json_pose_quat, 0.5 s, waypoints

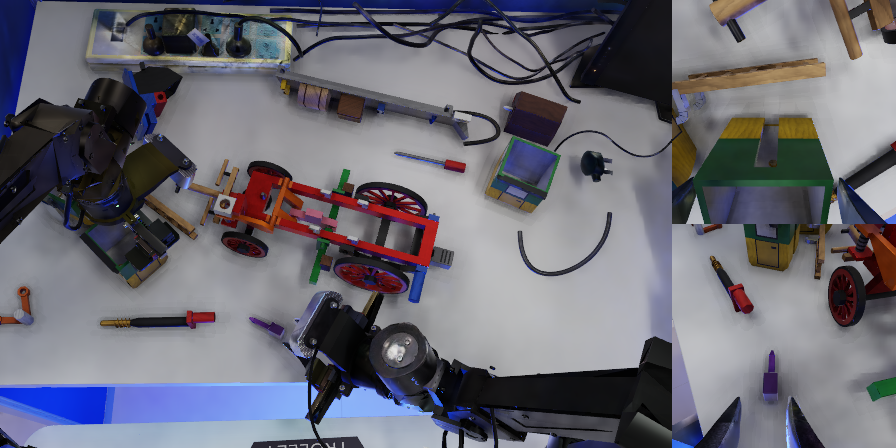R 176 2 56, 44 75 -49, 86 -50 0, 29. L 310 213 77, 1 -1 -100, -72 -70 0, 86. Camera -4 10 856, 38 -7 -92, -4 -100 6
{"right": {"position": [0.176, 0.002, 0.056], "rotation": [0.254, -0.748, -0.428, -0.438], "gripper": 0.029}, "left": {"position": [0.310, 0.213, 0.077], "rotation": [0.004, 0.921, -0.390, 0.009], "gripper": 0.086}}

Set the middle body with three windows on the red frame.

{"right": {"position": [0.173, -0.003, 0.056], "rotation": [0.249, -0.751, -0.430, -0.434], "gripper": 0.030}, "left": {"position": [0.311, 0.214, 0.107], "rotation": [0.005, 0.921, -0.389, 0.013]}}
